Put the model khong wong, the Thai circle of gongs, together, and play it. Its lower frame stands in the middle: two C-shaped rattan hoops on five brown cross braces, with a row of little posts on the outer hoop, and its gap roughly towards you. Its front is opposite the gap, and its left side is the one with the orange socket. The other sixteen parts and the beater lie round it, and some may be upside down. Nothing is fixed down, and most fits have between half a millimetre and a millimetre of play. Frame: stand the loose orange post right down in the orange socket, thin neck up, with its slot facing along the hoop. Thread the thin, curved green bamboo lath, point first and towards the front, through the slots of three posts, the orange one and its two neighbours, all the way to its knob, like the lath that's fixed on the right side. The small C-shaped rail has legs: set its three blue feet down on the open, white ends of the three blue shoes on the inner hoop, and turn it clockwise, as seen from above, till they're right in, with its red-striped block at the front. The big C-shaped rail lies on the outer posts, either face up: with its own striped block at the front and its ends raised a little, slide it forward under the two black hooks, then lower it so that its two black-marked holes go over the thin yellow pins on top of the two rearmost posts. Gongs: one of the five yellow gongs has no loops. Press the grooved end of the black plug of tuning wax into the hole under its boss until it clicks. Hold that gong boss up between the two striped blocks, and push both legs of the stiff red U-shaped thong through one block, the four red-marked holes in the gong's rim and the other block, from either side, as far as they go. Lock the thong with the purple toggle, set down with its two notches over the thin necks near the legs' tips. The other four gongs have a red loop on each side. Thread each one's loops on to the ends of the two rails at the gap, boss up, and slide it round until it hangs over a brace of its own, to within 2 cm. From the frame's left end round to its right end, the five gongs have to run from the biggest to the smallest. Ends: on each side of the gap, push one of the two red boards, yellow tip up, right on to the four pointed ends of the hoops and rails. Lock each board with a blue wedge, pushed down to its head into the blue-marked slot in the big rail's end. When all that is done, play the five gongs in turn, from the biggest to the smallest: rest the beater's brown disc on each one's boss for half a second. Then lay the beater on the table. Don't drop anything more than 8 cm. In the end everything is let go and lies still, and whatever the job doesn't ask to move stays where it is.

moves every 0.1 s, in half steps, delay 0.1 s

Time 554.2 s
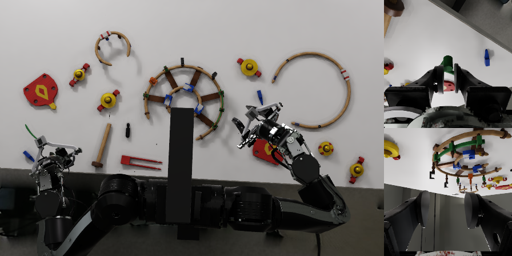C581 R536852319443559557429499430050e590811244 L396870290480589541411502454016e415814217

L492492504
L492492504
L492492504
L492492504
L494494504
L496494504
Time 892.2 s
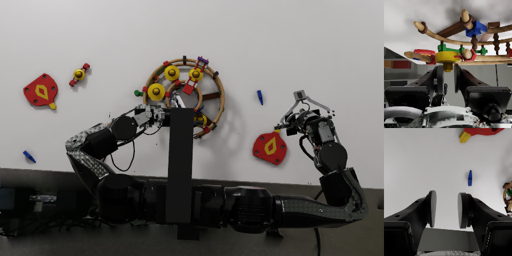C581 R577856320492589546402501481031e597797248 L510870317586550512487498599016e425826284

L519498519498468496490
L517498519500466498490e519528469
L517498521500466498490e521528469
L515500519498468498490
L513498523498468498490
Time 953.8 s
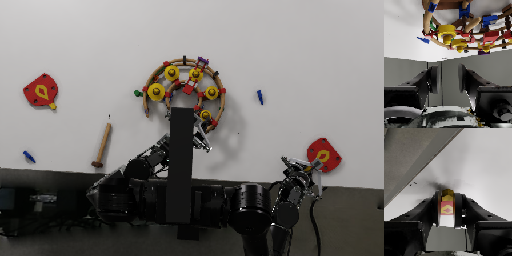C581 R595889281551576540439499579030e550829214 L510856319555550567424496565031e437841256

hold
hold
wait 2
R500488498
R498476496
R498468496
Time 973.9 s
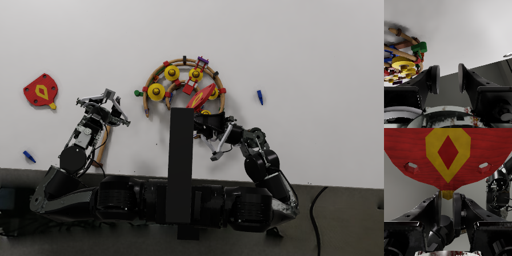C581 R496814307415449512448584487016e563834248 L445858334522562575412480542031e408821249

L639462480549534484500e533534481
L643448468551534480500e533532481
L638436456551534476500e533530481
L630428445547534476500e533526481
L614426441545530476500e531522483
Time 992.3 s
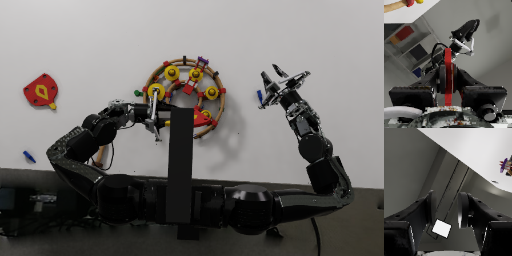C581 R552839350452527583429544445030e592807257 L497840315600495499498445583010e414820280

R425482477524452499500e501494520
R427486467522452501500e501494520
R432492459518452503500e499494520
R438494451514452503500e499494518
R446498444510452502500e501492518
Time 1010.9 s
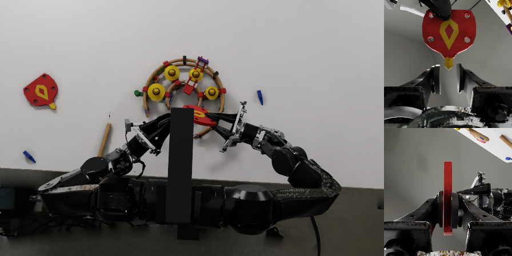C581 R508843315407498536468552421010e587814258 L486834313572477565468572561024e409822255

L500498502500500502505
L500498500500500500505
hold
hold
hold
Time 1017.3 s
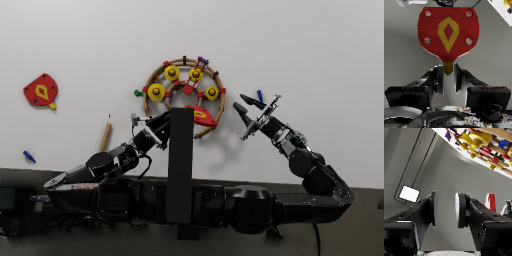C581 R537846332433516573439544434025e592806252 L491832316572477565468572561016e412825258

R590512546474548491500e508486492
R592514534472548493500e508486492
R591516522468546495500e508486492
R586516508466544497500e508486492
R582516497464540498500e508486492
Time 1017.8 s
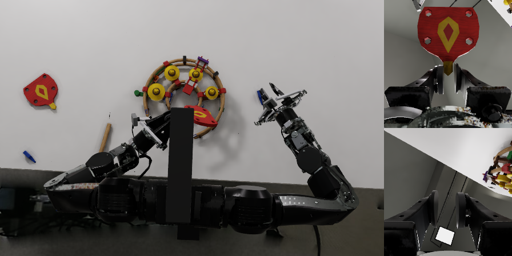C581 R559851340468541585417532454025e594803251 L491832316572477565468572561016e412825258

R571516485462538500500e508484494
R563514475460534502500e508484494
R551510468460530504500e506486494
R540508462462526506500e506486494
R528504457464520506500e506486494
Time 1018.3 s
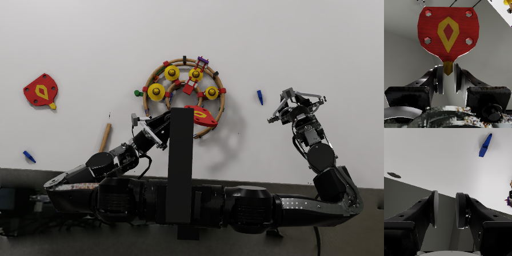C581 R574856333490569571406516471025e595800249 L491832316572477565468572561016e412825258

R520502455466516505500e506488494
R514498457470514507500e504488496
R508498460472512507500e504490496
R506496464476508505500e504490498
R503494470480506505500e502492498
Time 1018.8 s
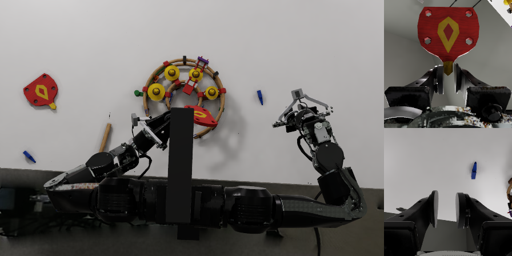C581 R577857323492585551402503480025e596798248 L491832316572477565468572561016e412825258

R501494478486504503500e502494498
R499496488492502502500e502496498
R500498494e500498498
hold
hold
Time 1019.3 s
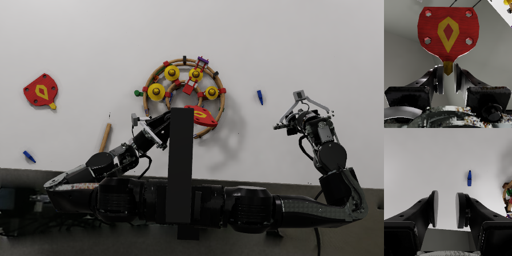C581 R577856320491588546402500482025e597797248 L491832316572477565468572561016e411825258

hold
hold
L502500498502504504490e498498502
L510498490507514514490e490490506
L517498477513524527490e481478513
L517498469520532539490e473468519
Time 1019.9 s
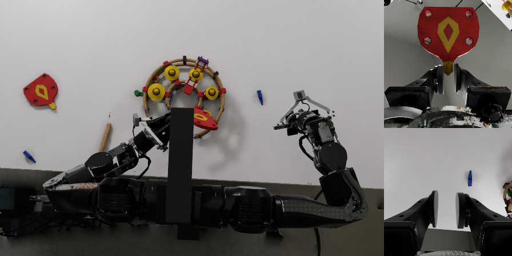C581 R577856320492589546402500482025e597797248 L493833313580482558467568566016e410823259

L512506463524538551490e467458521
L500518462527540563490e463450522
L485528465529538569490e463444520
L467534473529534573490e465442515
L451536484529528573490e466442511
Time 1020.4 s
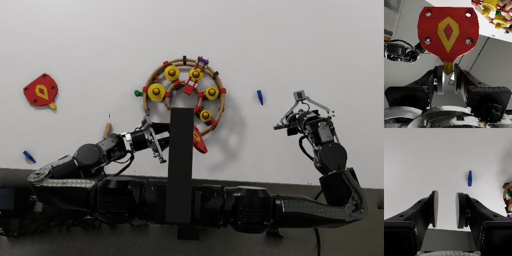C581 R577856320492589546402500482025e597797248 L494839302594521527468534588016e403813262

L442532496529520567490e470444507
L440524505526514557490e476450505
L448518506520508545490e482462501
L464510508511504530490e490476500
L482504507504502512490e496488500
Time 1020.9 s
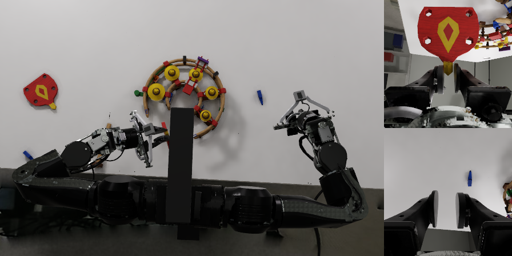C581 R577856320492589546402500482025e597797248 L482846301580556522471504596016e398803264

L492498506
L496498504
L496500504
L496500506
L496500506
L498498504
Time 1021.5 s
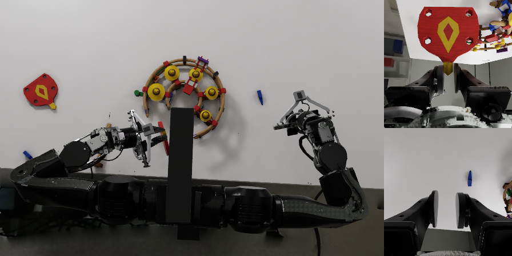C581 R577856320492589546402500482025e597797248 L481845302580556522471503596016e398803264

hold
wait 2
L511522514504494498490e510524504
L537564534508486494490e536572508
L570600539509480488490e566612509
L579590515503486486490e566604503
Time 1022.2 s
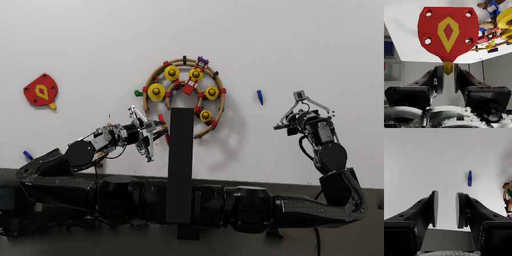C581 R577856320492589546402500482025e597797248 L485855310578553534463495593016e401809265

L554546494497494488490e540558498
L526510491498498492490
L506502496
L504502496
L502502496
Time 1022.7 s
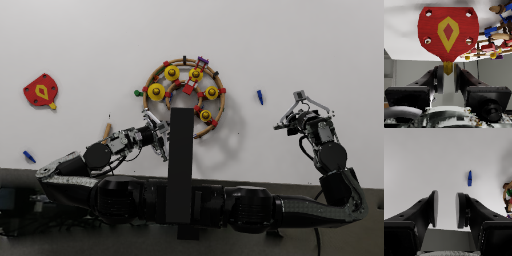C581 R577856320492589546402500482025e597797248 L491860310579549536460497592016e408819265

L502502496
L502502496
L502502498
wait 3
L502502500
L504504500
L504504502
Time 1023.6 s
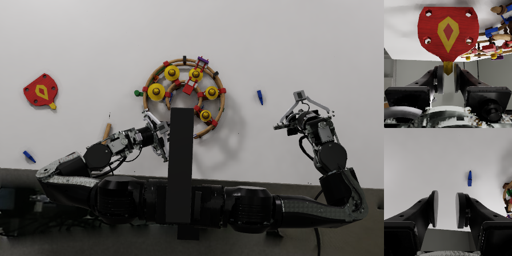C581 R577856320492589546402500482025e597797248 L492861309579549536460497592016e408820265

L504504502
L504504502
L504504502498502500490
L504502502
L504502502
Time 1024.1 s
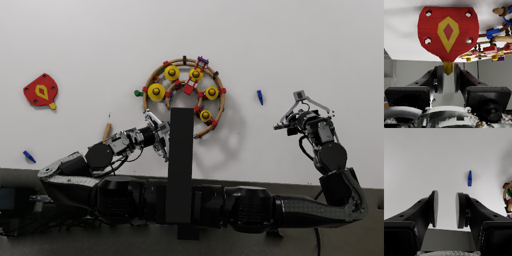C581 R577856320492589546402500482025e597797248 L493862309579549536460498592016e409821265

L504502502
L504504502
L504504502
L504504502
hold
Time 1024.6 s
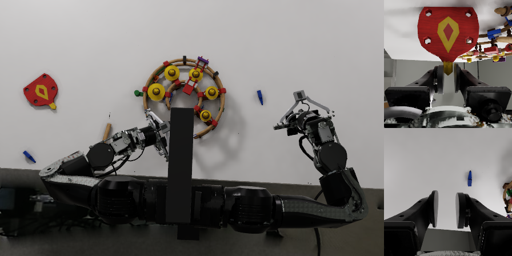C581 R577856320492589546402500482025e597797248 L494862310580549536460499592016e409821266

hold
hold
hold
L504500502498500500490
L508500504
L512500507
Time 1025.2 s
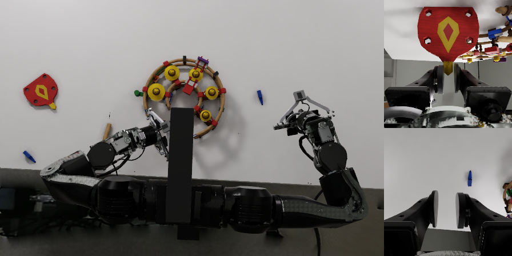C581 R577856320492589546402500482025e597797248 L494862310580549535460499592016e410822266

L514500509
L510500506
L510500506
L510502506
L514500507
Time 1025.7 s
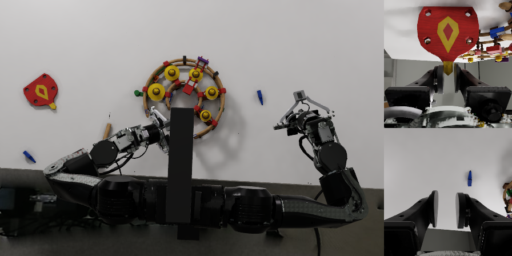C581 R577856320492589546402500482025e597797248 L497862311580549535461499592016e412823267

L512502505
L508502504
L506502504
L506502502
L506502502
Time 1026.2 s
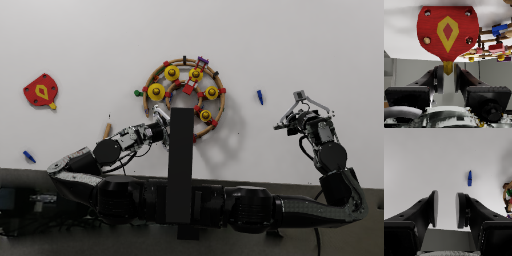C581 R577856320492589546402500482025e597797248 L499862312580549535461500592016e414825269

L506502502
L506502502
L506502502
L506502502
L504502502
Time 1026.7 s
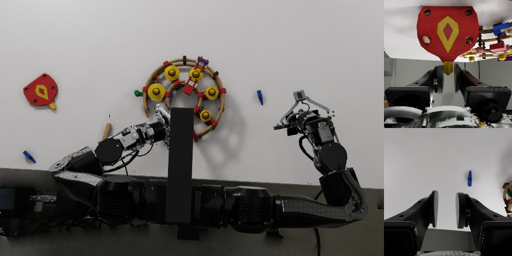C581 R577856320492589546402500482025e597797248 L500862313580549535460500592016e415825269

L504502502
L504502502
L506502502
L506502502
L506502504
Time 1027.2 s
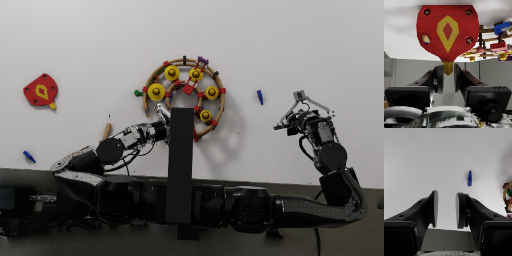C581 R577856320492589546402500482025e597797248 L501862313580549535461499592016e415826270

L506502504
L508502504
L506502502
L504502502
hold
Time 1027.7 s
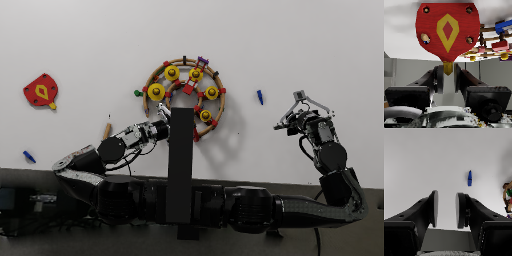C581 R577856320492589546402500482025e597797248 L502862314580549534461500592016e416827270

hold
hold
hold
hold
hold
hold
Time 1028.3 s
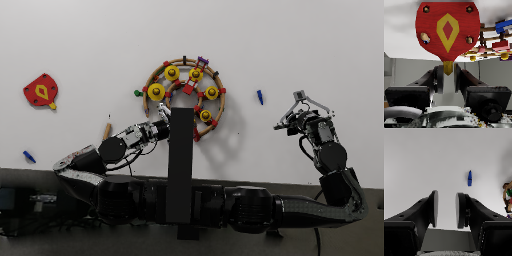C581 R577856320492589546402500482025e597797248 L503862314580549535460500592016e416827270

L498502498498500500516
L498502500498500500516
L498502500498500500513
hold
hold
hold
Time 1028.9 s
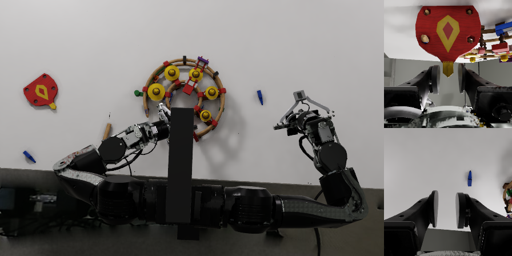C581 R577856320492589546402500482025e597797248 L502863314580549535460500592030e416827270

hold
L498486500
L494474498
L492466498
L488466503504498502500
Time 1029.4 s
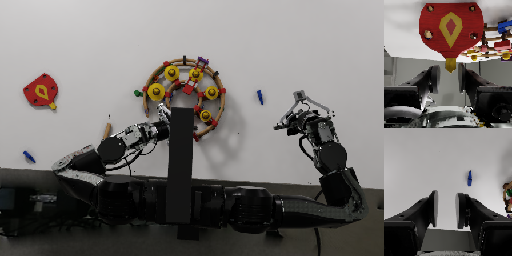C581 R577856320492589546402500482025e597797248 L502860313580549533461502592030e415826271

L488470504
L490470502502500500470
L490470502502500500469
L490468502502498500483
L490466502
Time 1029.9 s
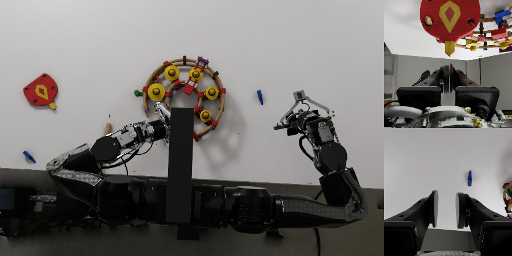C581 R577856320492589546402500482025e597797248 L500853312580550534461501592000e413823271

L490470502
L492480504
L494492504
L496498504
L498498504
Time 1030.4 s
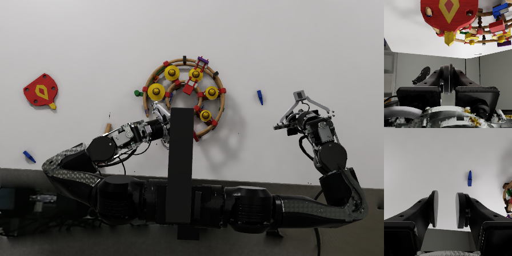C581 R577856320492589546402500482025e597797248 L499849312580549534461500592000e411821270

L498498504
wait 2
L483532479494500508500e493498482
L445598422479498529500e478492445
L410648362464500546500e466482415
L416630355464502540500e469478423
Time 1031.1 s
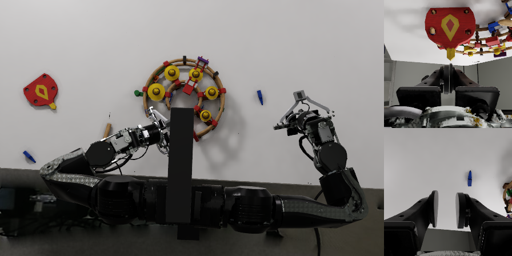C581 R577856320492589546402500482025e597797248 L491863302571564531459501591000e409820266

L454568412477502519500e482486457
L485522467492500506500
L498506492
L500504496
hold
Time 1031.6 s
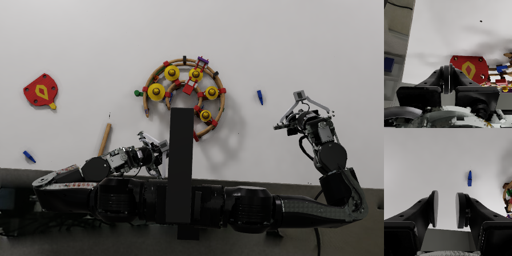C581 R577856320492589546402500482025e597797248 L485871291565572524459506591000e406819258

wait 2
L506504512504500498500e506508502
L520514545518502491500e522526503
L535526581533506485500e542548506
L550534592537508480500e562564509
L553538582531508481500e571564511
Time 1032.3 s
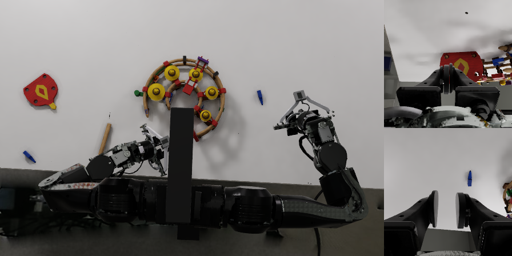C581 R577856320492589546402500482025e597797248 L490877305572560534464490593000e412825258

L551534560521508483500e566554509
L537522534512506490500e548536508
L521508515504502494500e524518505
L510498506
L504498504
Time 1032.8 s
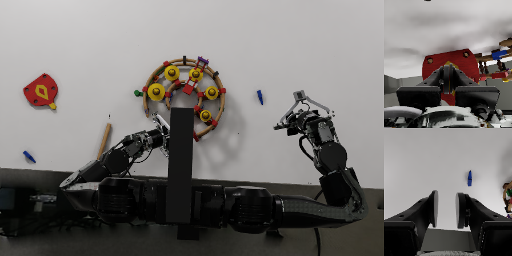C581 R577856320492589546402500482025e597797248 L496881310577553536466485593000e421833259

L502498502
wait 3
L502506502
L502512502
L502516500
L504514500502502500500
L502512498
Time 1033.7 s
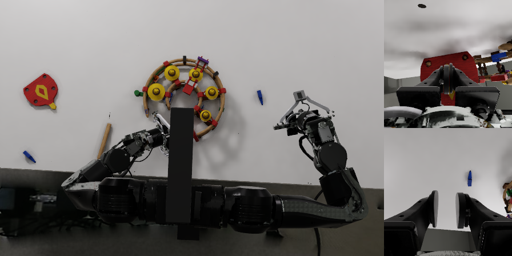C581 R577856320492589546402500482025e597797248 L496883312577552537466485593000e422833260

L506510498
L508508498
L510504500
L510504500
L508504500
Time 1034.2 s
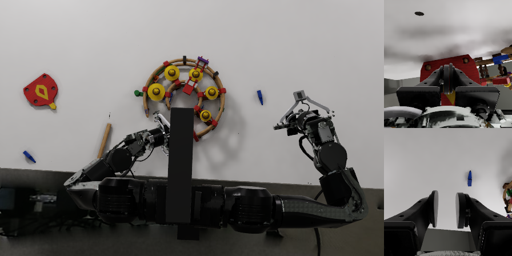C581 R577856320492589546402500482025e597797248 L497884312577552537466484593000e424834261

L508502500
L508500500
L508502500
L508502498
L508504498
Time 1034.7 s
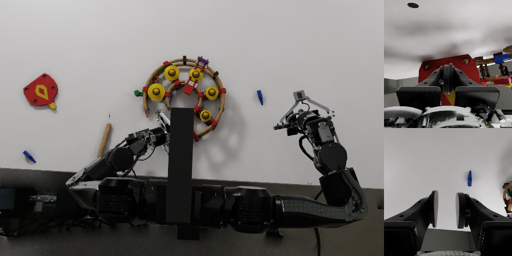C581 R577856320492589546402500482025e597797248 L498885313577552537466484593000e425835261

L508502498
L508500498
L510500500
L512498499
L514498499
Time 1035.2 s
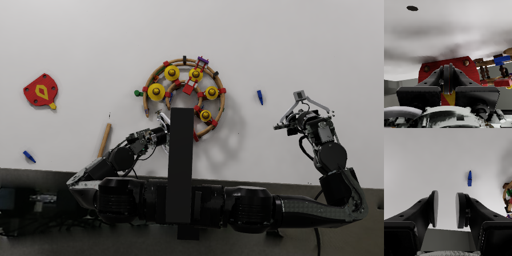C581 R577856320492589546402500482025e597797248 L498885313576553537466484593000e425835261

L514496499
L516496499
L516496499500502500500
L516494499
L514492499
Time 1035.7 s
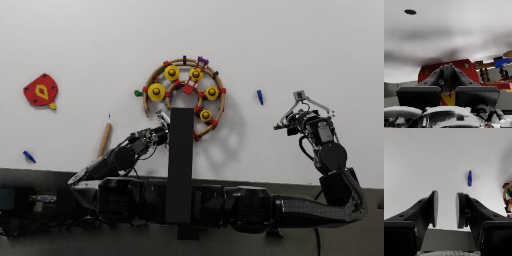C581 R577856320492589546402500482025e597797248 L498887313575555537466484593000e426835262

L514490499
L514490499
L514490499
L514490497
L512492497
L508494498
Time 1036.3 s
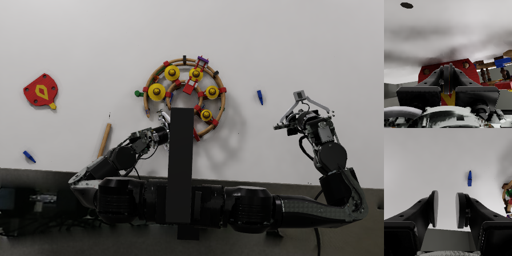C581 R577856320492589546402500482025e597797248 L499886313575555536467484593000e426835262

L506496498
L504496498
L502496500
L502498500
L494508500
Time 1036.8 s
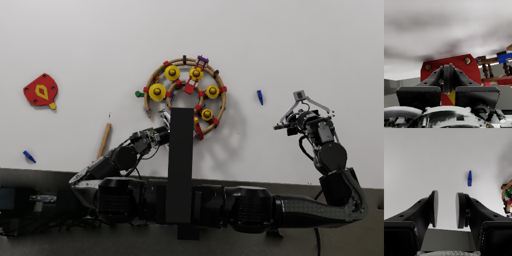C581 R577856320492589546402500482025e597797248 L501884313577552536467484593000e426836262

L492508500
L492508500
L492508500
L494506500
L494504500
L496504500
L496504500
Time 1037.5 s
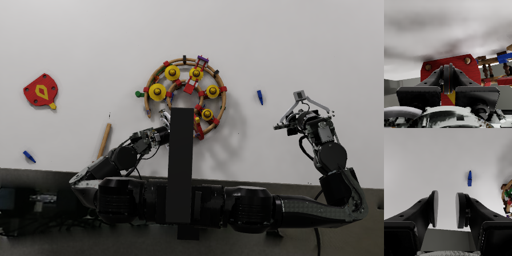C581 R577856320492589546402500482025e597797248 L501884313577552536467484593000e426835262

L492492498
L488480497
L488470495
L482472495
L486480495
L486480495
